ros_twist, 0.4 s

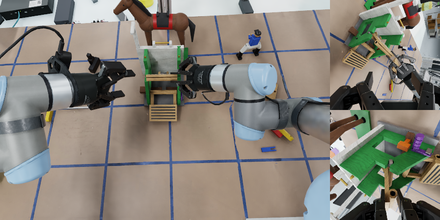R 572 -29 168, 43 69 -58, -82 3 -56, 23. L 481 106 289, 46 -62 -64, 37 -52 77, 71. Camera 175 -20 791, 40 4 -91, -2 -100 -5

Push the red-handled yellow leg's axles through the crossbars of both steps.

right_twist: {linear: {x: -0.014, y: 0.002, z: -0.010}, angular: {x: -0.01, y: -0.28, z: 0.00}}
right_gripper: {position: 0.000}
left_twist: {linear: {x: 0.000, y: 0.000, z: 0.000}, angular: {x: 0.00, y: 0.00, z: 0.00}}
left_gripper: {position: 0.071}
